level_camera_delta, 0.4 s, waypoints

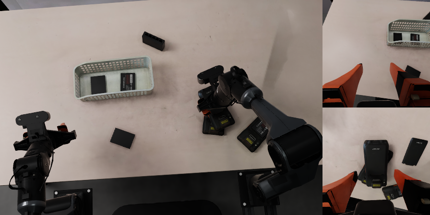R 186 1027 292, 0 100 -1, 91 1 42, 92. L -323 937 188, -12 82 56, 98 1 19, 67. Camera 1105, 0 96 26, 100 0 0

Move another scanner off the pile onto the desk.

R500506500500501500501 L500500500500500500501
